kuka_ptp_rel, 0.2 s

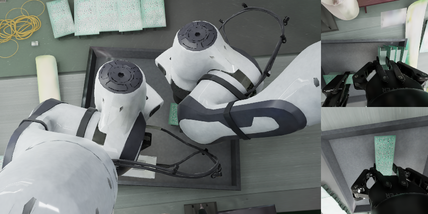R joints -10 38 32 -114 -33 143 -33, 560 -84 22, 0 -1 -100, -96 26 0, 59. L joints -55 21 28 -131 -9 148 -13, 480 87 63, 2 10 -99, 18 98 10, 29. Camera 148 37 959, 43 -6 -90, -13 -99 0

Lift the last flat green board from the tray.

R: PTP_REL {A1 -1.19, A2 -2.22, A3 1.51, A4 -0.48, A5 2.06, A6 -1.57, A7 -1.31}
R: GRIP(19.2)
L: PTP_REL {A1 -0.37, A2 -1.63, A3 0.68, A4 -0.20, A5 1.32, A6 -1.21, A7 -0.72}
L: GRIP(39.1)
